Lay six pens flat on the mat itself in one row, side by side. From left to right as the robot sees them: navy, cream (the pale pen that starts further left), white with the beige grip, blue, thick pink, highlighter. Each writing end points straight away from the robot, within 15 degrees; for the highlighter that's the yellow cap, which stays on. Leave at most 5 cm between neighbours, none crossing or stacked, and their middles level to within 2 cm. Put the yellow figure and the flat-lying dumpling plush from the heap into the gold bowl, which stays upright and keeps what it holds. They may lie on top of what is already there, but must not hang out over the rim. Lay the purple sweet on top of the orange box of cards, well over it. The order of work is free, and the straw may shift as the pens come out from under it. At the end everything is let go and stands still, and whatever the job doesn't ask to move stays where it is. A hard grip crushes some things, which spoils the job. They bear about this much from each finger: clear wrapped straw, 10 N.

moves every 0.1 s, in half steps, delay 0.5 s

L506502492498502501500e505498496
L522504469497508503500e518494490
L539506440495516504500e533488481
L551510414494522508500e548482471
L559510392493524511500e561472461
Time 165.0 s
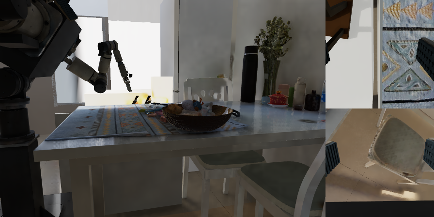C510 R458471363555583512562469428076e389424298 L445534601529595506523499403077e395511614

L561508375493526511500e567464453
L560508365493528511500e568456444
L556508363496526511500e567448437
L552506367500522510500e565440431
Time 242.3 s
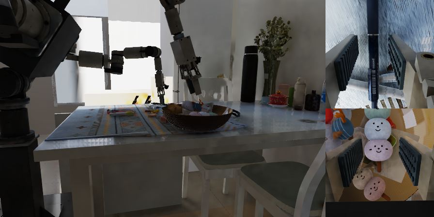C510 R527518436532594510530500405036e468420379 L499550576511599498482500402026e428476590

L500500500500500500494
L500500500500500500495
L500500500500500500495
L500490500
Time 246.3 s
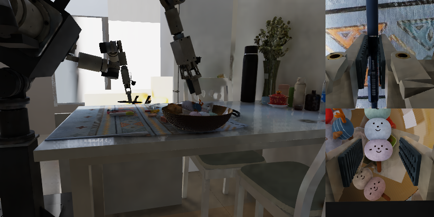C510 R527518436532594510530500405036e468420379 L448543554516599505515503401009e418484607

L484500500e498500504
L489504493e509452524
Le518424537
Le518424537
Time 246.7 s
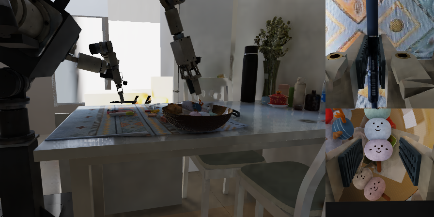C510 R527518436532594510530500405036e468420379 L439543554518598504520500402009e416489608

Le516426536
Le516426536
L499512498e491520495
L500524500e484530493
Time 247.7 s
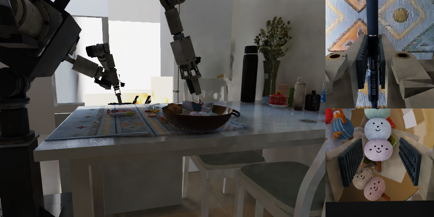C510 R527518436532594510530500405036e468420379 L437547554519598504521499402009e411501604

L500508500500500500518
L498502501500500500518
L500500500500500500514
hold
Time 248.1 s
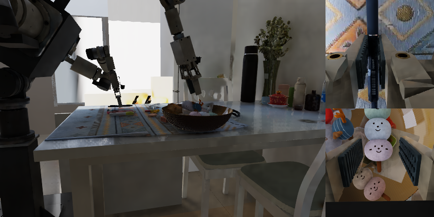C510 R527518436532594510530500405036e468420379 L437550554519598504521500402009e409504604

hold
hold
hold
L500488500
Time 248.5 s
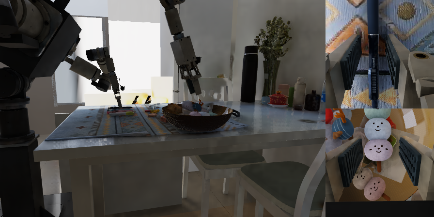C510 R527518436532594510530500405036e468420379 L437551554519598504521500402026e408505604

L500476500
L502478499
L504480499e508498488
L507476502e511494488
L508474501
L510474500
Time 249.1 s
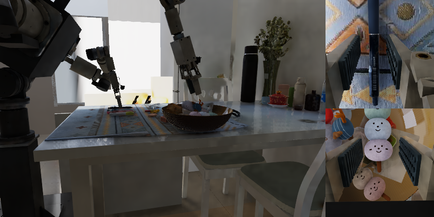C510 R527518436532594510530500405036e468420379 L437548554519598504522500402026e409504603

L508474501
L508474501
L506484501
L503494500e506486508
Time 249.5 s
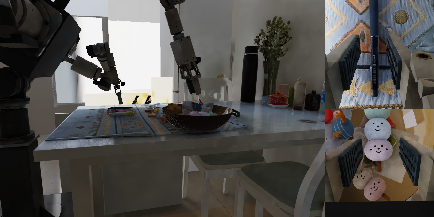C510 R527518436532594510530500405036e468420379 L438543554519598504521500402026e412502601

Le504488507
hold
hold
hold
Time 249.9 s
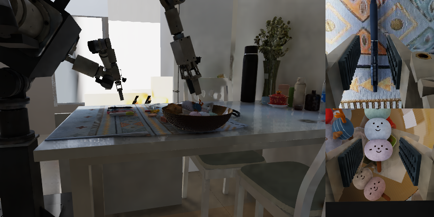C510 R527518436532594510530500405036e468420379 L440539555519598504521500402026e414499601

L502502499e502498499
L507504496500494503500e505494496
L513506494499486506500e509490492
L521508491499482508500e514486489
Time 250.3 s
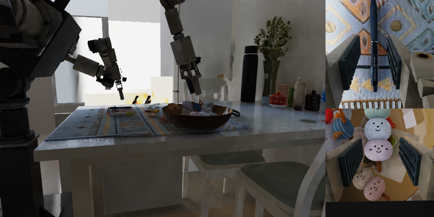C510 R527518436532594510530500405036e468420379 L440538555519598504521500402026e415497601

L528510490499478511500e517480486
L534510488499472511500e519476485
L540510488499466511500e520474481
L545510489499462511500e522472479
L551510492498458510500e522470479
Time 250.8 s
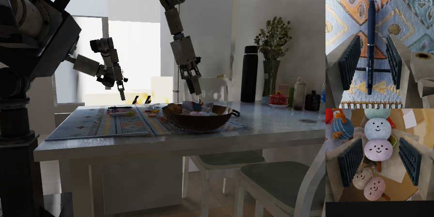C510 R527518436532594510530500405036e468420379 L443540553514599505530500405026e417495600

L556508496498456507500e519468479
L558506499499454506500e521466475
L561504502499452506500e521464475
L562500506497454503500e517464476
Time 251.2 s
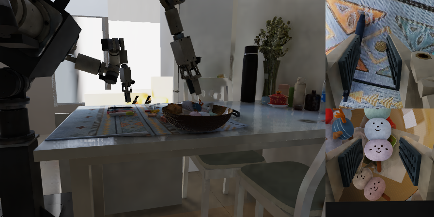C510 R527518436532594510530500405036e468420379 L451542550504600506554503416026e421490596

L564496512499454498500e515468477
L562494516499454498500e514468476
L558492517497458497500e511470478
L554490518499462496500e509472480
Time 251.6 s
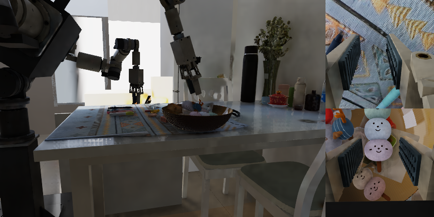C510 R527518436532594510530500405036e468420379 L464544550496600504580506440026e426483591

L546488519499468496500e509476482
L540488517499474496500e505480488
L529492513499480496500e504486492
L515496509500488497500e500494497
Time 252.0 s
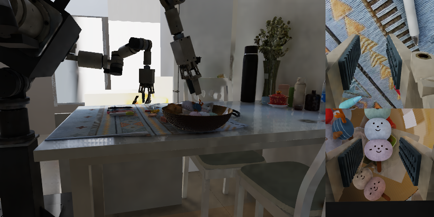C510 R527518436532594510530500405036e468420379 L478543553497600501596504472026e429476586

L507498505e500498497
hold
hold
hold
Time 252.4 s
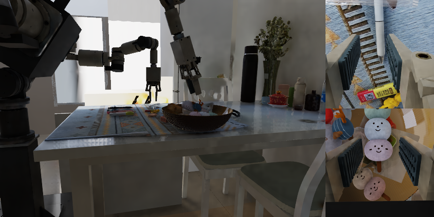C510 R527518436532594510530500405036e468420379 L486541556499600500600501491026e430472583

hold
L500512500
L500524500
L500528500
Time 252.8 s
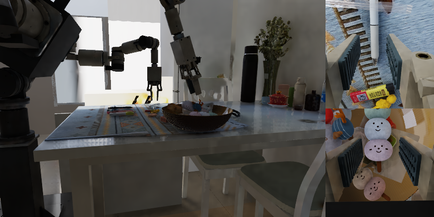C510 R527518436532594510530500405036e468420379 L487540557500600500600500494026e430472582

L500528500
L498528501
L498522501
L500514500
L500514500
L500514500
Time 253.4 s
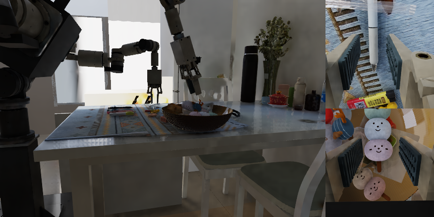C510 R527518436532594510530500405036e468420379 L487546557500600500600500494026e430474582

L500514500
L500508500500500500493
L500502500500500500493
L500500500500500500486
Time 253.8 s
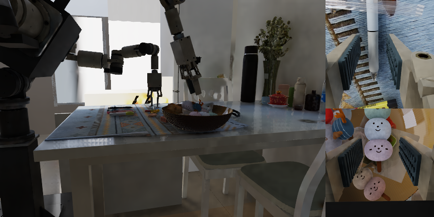C510 R527518436532594510530500405036e468420379 L487550557500600500600500494026e429476582

L500500500500500500488
L500500500500500500491
L500500500500500500493
L500500500500500500495
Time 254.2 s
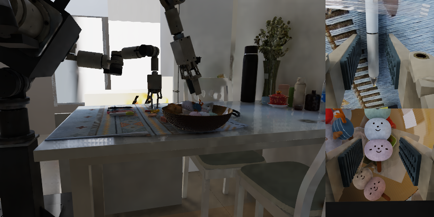C510 R527518436532594510530500405036e468420379 L487552557500600500600500494020e429477581

L500500500500500500495
L503496500
L504492499
L514494499499500496491
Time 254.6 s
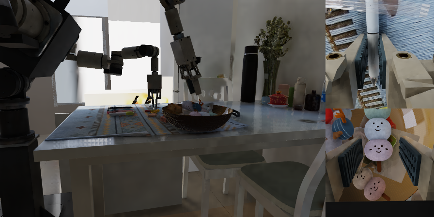C510 R527518436532594510530500405036e468420379 L487552557500600500600500494010e429477581

L526498500500500490491
L527498498500500490491
L526498497498500491491
L527498498500500490491
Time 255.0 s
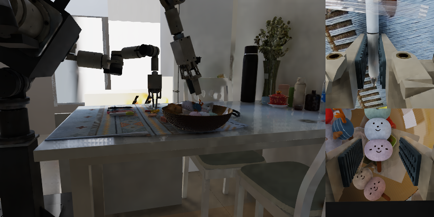C510 R527518436532594510530500405036e468420379 L488551557500600500600500494010e429477581

L526498500500500490491
L524498498498500491491
L527498498498500491491
L524498498500500490491
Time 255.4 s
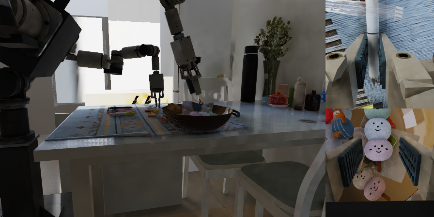C510 R527518436532594510530500405036e468420379 L494550556508600499600492494010e429477581

L513498500
L503488500
L502476499
L502472499
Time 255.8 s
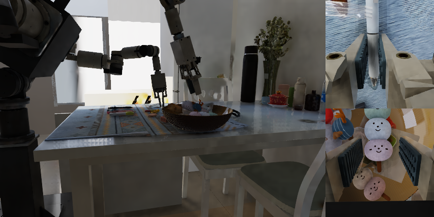C510 R527518436532594510530500405036e468420379 L500550556515599498599485494010e429477582

L502472499
L502472499
L502472499
L502474499
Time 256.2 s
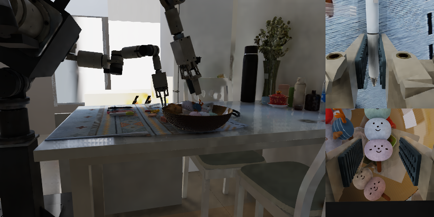C510 R527518436532594510530500405036e468420379 L501548556518598498598482494010e429476582

L503474500
L503484500507542499491
L502496499514582499491
L500500500514588499491
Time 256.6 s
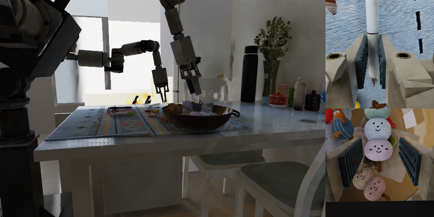C510 R527518436532594510530500405036e468420379 L502541556518598498598482494010e430472582

L500500500514590499491
L500498500516588497491
L500498500516588497491
L500500500516588497491
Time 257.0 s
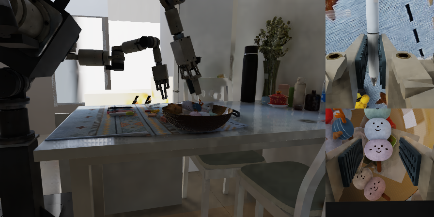C510 R527518436532594510530500405036e468420379 L502538556517598498591483462010e430470582

L500500500516588497491
L500500500516588500491
L500500500517588499491
L500498500516588497491
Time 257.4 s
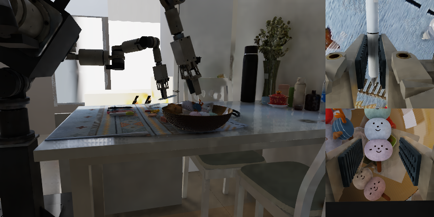C510 R527518436532594510530500405036e468420379 L502538556517598497541490410010e430469582

L500498500514588499491
L500500500514586499491
L501500502516588497491
L500500500509548498491
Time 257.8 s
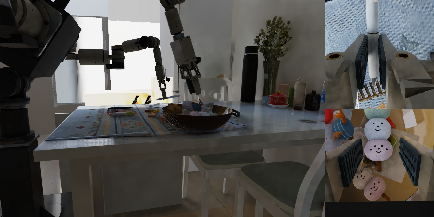C510 R527518436532594510530500405036e468420379 L502538556517599498472503404010e431468582

hold
hold
hold
L495500497501504502491e500500497
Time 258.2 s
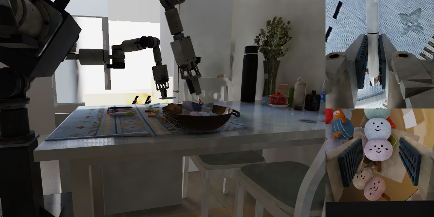C510 R527518436532594510530500405036e468420379 L502538556517598498416514448010e430467583

L482506484503518503491e500504500
L465512469502536506491e498508507
L447516463505552509491e496512511
L435518458506564508491e496516514
L422518455506574508491e494520518
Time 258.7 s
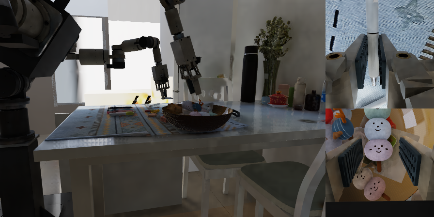C510 R527518436532594510530500405036e468420379 L501538556517599498414514451010e430468583

L410516457506580508491e494520518
L407512462505584509491e492522519
L405508469505588506491e491522518
L407506475504586505491e491522520
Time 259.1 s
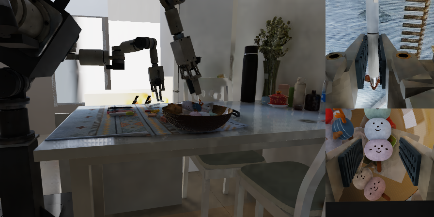C510 R527518436532594510530500405036e468420379 L490541547510599497401510489010e430470585

L410504485504582505491e491522518
L420500491503576500491e490520519
L432498496502566499491e491516518
L446498500503554500491e492514512
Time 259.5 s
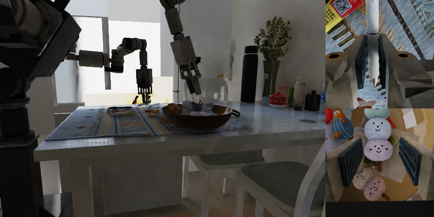C510 R527518436532594510530500405036e468420379 L469544539502600497415503553010e428475589

L460500502501540502491e494510508
L477500501500522500491e495506507
L493500501500506500491e498502501
hold
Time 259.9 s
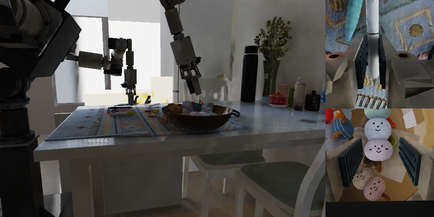C510 R527518436532594510530500405036e468420379 L451544537500600500460500592010e426479593

hold
hold
hold
L500512500
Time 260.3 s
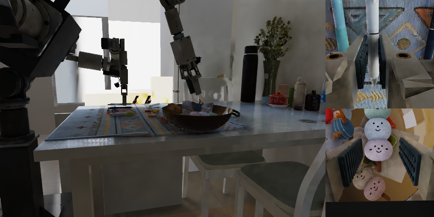C510 R527518436532594510530500405036e468420379 L446544537500600500478500598010e425481594

L500524500
L498526501
L500516500
L500512500
L500512500
L500512500
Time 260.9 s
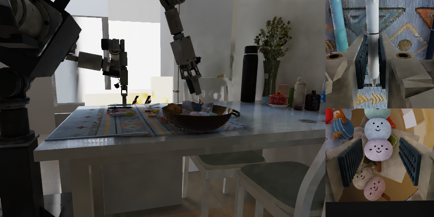C510 R527518436532594510530500405036e468420379 L446547537500600500478500598010e425482594

L500512500
L498508501500500500517
L498502501500500500517
L500500500500500500514
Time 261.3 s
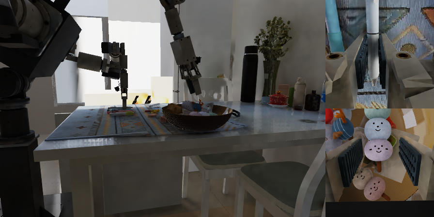C510 R527518436532594510530500405036e468420379 L446550537500600500478500598010e424484595

hold
hold
hold
hold
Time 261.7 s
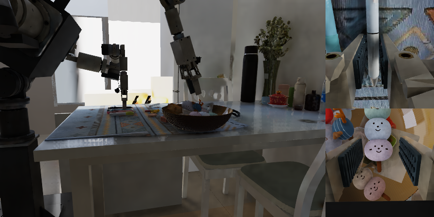C510 R527518436532594510530500405036e468420379 L446552537500600500478500598023e424485595

L500488500
L500476500
L502478499
L504478499
L507476502
L510476502
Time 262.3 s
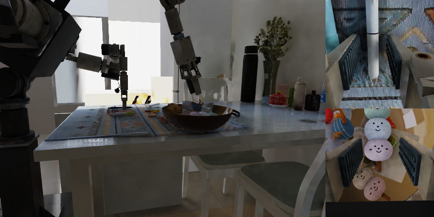C510 R527518436532594510530500405036e468420379 L446550537500600500478500598025e424484595

L510474502
L508474501
L508474501
L506484501
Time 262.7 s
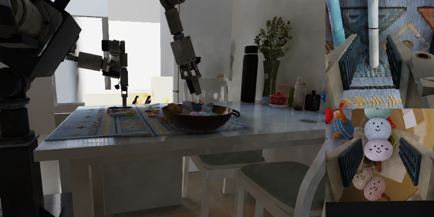C510 R527518436532594510530500405036e468420379 L447545537500600500478500598025e425481594

L503496500
hold
hold
hold
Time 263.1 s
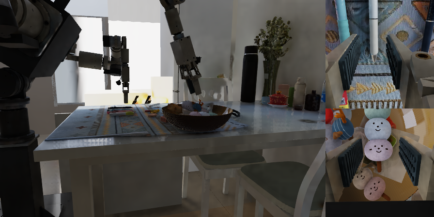C510 R527518436532594510530500405036e468420379 L448540538500600500478500598025e426478594

L507500502500498500500e500500500
L524500511500488500500e500498503
L546502524500474500500e499494506
L563502539500464500500e499492508
L576502554498458501500e499490508
L581504568500452503500e499490508
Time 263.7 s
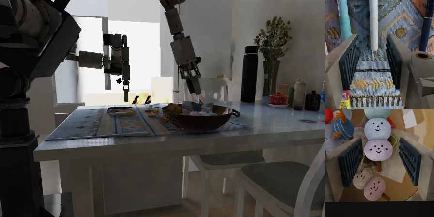C510 R527518436532594510530500405036e468420379 L449539538500600500477500597025e426477594

L580504582501448502500e499490506
L574502590502448499500e498490510
L563502593502450499500e498490510
L552502592502456499500e499490508
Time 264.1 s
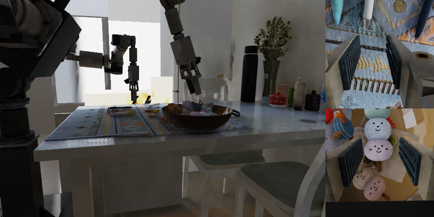C510 R527518436532594510530500405036e468420379 L463539546499600499453500588025e426475595

L539502582502462499500e499492508
L525500562500472500500e499494506
L512500537500484500500e498496504
L503500513500494500500e498500504
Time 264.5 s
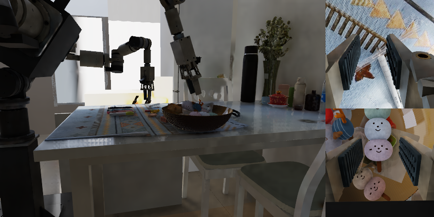C510 R527518436532594510530500405036e468420379 L479540566499600500422499563025e426473597

hold
hold
hold
hold
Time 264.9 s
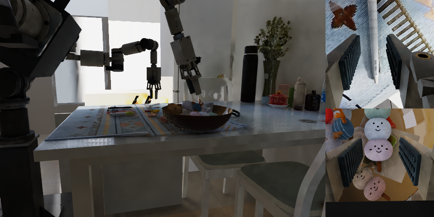C510 R527518436532594510530500405036e468420379 L485541579500600500411499545025e426471598

L502512499
L502524499
L500528500
L500528500
L500526500
L500520500
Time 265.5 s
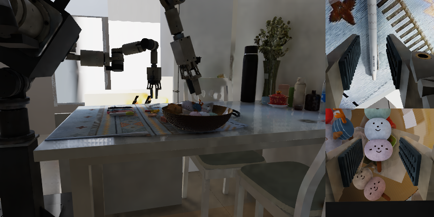C510 R527518436532594510530500405036e468420379 L486541580500600500410500544025e426472598

L500516500
L498514501
L498514501
L500514500
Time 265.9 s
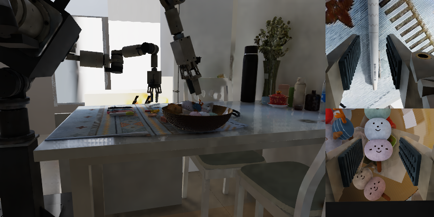C510 R527518436532594510530500405036e468420379 L486547580500600500410500544025e426475597

L499508498500500500493
L499502498500500500493
L500500500500500500486
L500500500500500500488
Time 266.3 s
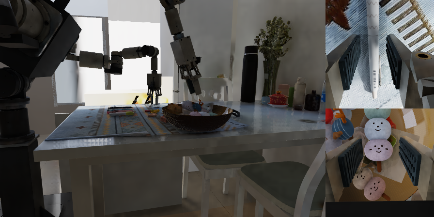C510 R527518436532594510530500405036e468420379 L486551580499600500410500544025e425476597

L500500500500500500490
L498500501500500500493
L498500501500500500495
L500500500500500500495
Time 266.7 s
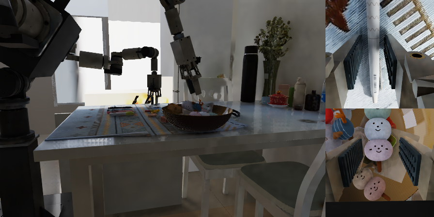C510 R527518436532594510530500405036e468420379 L486552579500600500410500544017e425477597

L501496502
L501492502
L506494511
L511498522
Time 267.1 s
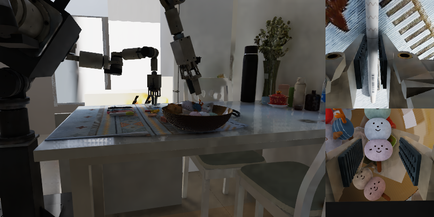C510 R527518436532594510530500405036e468420379 L486552580500600500410500544011e425477597

L512498524
L507498512
L501486502
L500474500
